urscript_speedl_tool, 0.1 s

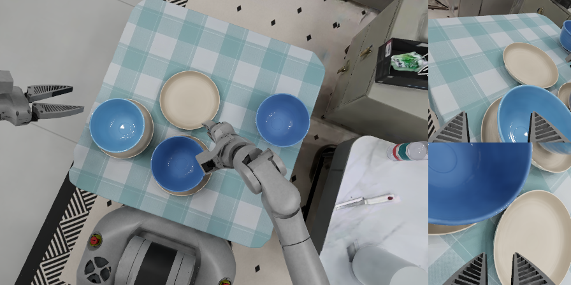R -9 896 123, -34 85 40, -43 -52 74, 29. L -387 801 191, 70 67 25, 56 -30 -77, 70. Camera 976, 1 100 9, 100 -1 0

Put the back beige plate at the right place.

speedl(in_tool([-0.002, -0.012, 0.020, 0.00, 0.00, 0.00]), a=5) # right
rq_move(193) # right
speedl(in_tool([0.000, 0.000, 0.000, 0.00, 0.00, 0.00]), a=5) # left
rq_move(103) # left
